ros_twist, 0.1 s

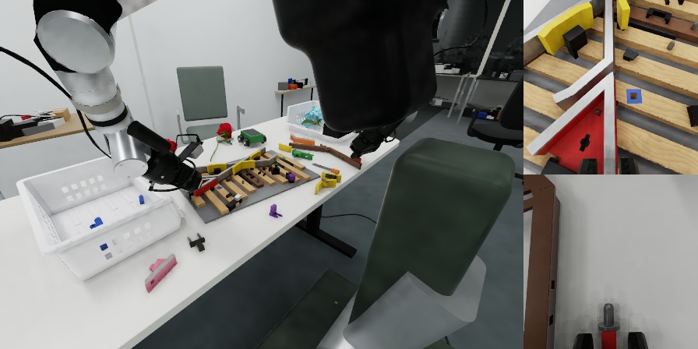R 91 -439 24, 47 -16 -87, -30 -95 1, 26. L 308 204 66, 16 -68 -71, -97 -23 0, 16. Camera -295 509 447, 62 -62 -48, -70 -71 0

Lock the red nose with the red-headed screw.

right_twist: {linear: {x: 0.008, y: 0.002, z: 0.002}, angular: {x: 0.05, y: -0.03, z: -0.02}}
right_gripper: {position: 0.000}
left_twist: {linear: {x: 0.000, y: 0.000, z: 0.000}, angular: {x: 0.00, y: 0.00, z: 0.00}}
left_gripper: {position: 0.016}
